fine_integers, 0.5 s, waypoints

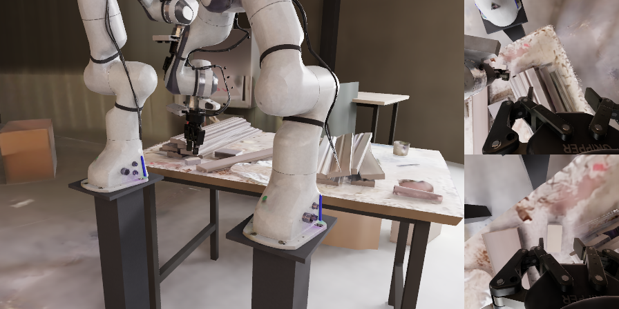R 264 227 54, -11 6 -99, 46 89 0, 55. L 363 409 304, -29 9 -95, 31 95 0, 88. Camera -807 -624 425, 82 51 -27, 53 -85 1
26414,22694,5441,-7157,-29371,-426,5516,36256,40941,30392,-4495,-28028,-696,8840

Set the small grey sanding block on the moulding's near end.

26424,22417,5289,-7055,-29462,-376,5640,36271,40932,30365,-4392,-28048,-731,8840
